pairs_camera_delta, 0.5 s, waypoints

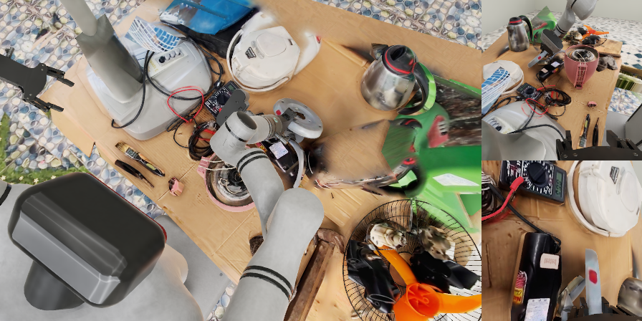R 132 -104 902, 45 -16 88, 54 -74 -41, 25. L -403 -148 735, 68 35 64, -25 94 -24, 59. Camera 960, 0 -25 -97

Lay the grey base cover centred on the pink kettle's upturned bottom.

R: position x=+2 y=-6 z=-23 rotation rx=-0.1 ry=+0.2 rz=+0.2 grip=-25 | L: position x=+0 y=+0 z=+0 grip=+1
